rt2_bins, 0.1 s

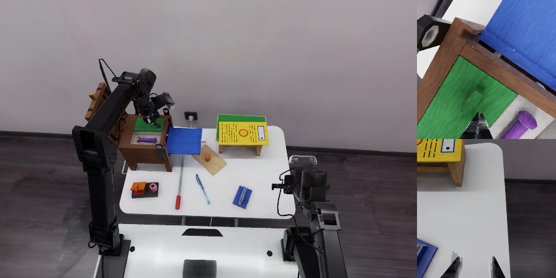R 200 -306 229, 74 -1 -68, -1 -100 0, 22. L 434 204 226, 14 -8 -99, -84 -54 -8, 0. Camera -185 -49 1007, 57 4 -82, 3 -100 -2

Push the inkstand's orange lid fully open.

0 128 128 128 128 128 128 189 127 129 129 129 128 125 255
